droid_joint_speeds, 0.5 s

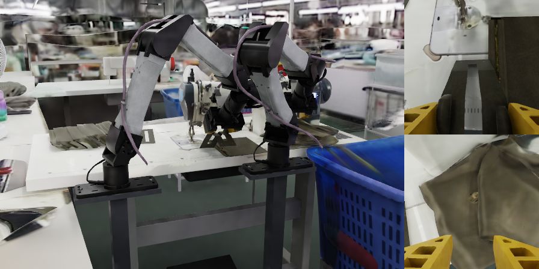R joints -58 55 29 -27 -25 -29, 193 -403 117, 66 -24 -72, -35 -94 -1, 33. L joints -78 113 77 -44 -45 -72, 198 -126 88, 72 3 -69, -1 -100 -6, 54. Camera -964 352 418, 91 -33 -27, -34 -94 0

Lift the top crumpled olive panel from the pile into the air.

[0.00, 0.00, 0.00, 0.00, 0.00, 0.00, 0.66, 0.00, 0.01, 0.01, -0.01, 0.00, -0.01, 0.44]
